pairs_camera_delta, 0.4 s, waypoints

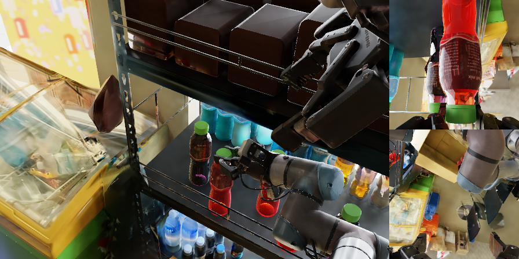R 82 -17 378, -57 51 65, -26 64 -72, 88. L 76 67 1076, -70 -16 69, -67 47 -57, 41. Camera 965, 0 -77 -63

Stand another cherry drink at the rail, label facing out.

R: position x=+0 y=+0 z=+0 rotation rx=-0.1 ry=+0.2 rz=-0.1 | L: position x=+0 y=+3 z=+2 rotation rx=-0.2 ry=-0.2 rz=+0.1 grip=+18
